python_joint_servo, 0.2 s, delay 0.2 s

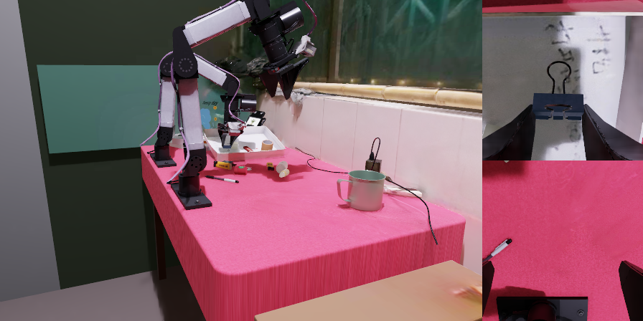R joints -11 86 111 -88 -5 -10, 273 -275 300, 45 0 -89, -1 -100 0, 87. L joints -20 96 67 -64 4 75, 261 158 63, -8 -5 -100, -99 8 7, 31. Camera -227 -1187 357, 37 90 -25, 93 -38 0
right.servo_j([-0.198, 1.500, 1.930, -1.538, -0.091, -0.169])
right.gripper.move(0.087)
left.servo_j([-0.349, 1.679, 1.168, -1.111, 0.073, 1.301])
left.gripper.move(0.031)

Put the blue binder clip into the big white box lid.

left.servo_j([-0.331, 1.726, 1.050, -0.978, 0.023, 1.361])
left.gripper.move(0.000)
